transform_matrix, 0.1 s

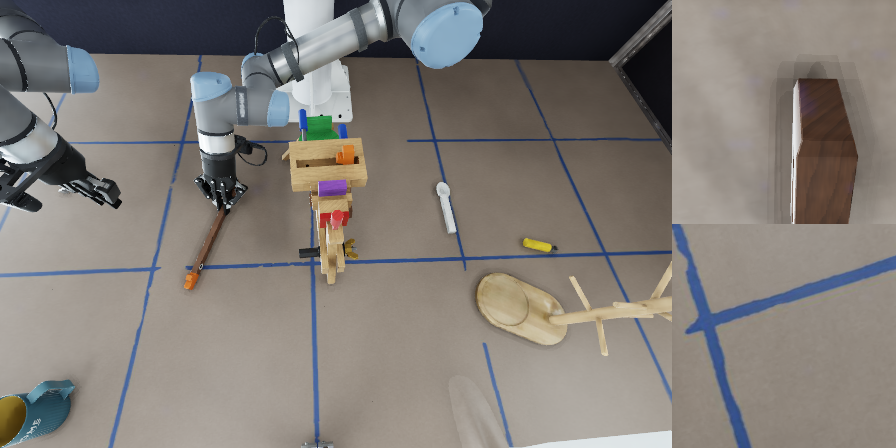R 485 -440 151, 1 -1 -100, -31 -95 0, 32. L 444 -241 22, 45 -15 -88, 30 95 -1, 15. Camera 807 5 703, -41 7 -91, 6 100 5
right matrix: 0.950 -0.312 0.011 0.485 -0.312 -0.950 -0.007 -0.440 0.013 0.003 -1.000 0.151; gripper: 0.032
left matrix: -0.841 0.301 0.449 0.444 0.262 0.954 -0.147 -0.241 -0.473 -0.006 -0.881 0.022; gripper: 0.015

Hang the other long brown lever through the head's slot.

right matrix: 0.950 -0.312 0.012 0.485 -0.312 -0.950 -0.006 -0.440 0.014 0.002 -1.000 0.151
left matrix: -0.842 0.301 0.449 0.442 0.263 0.954 -0.146 -0.240 -0.472 -0.005 -0.882 0.030; gripper: 0.000
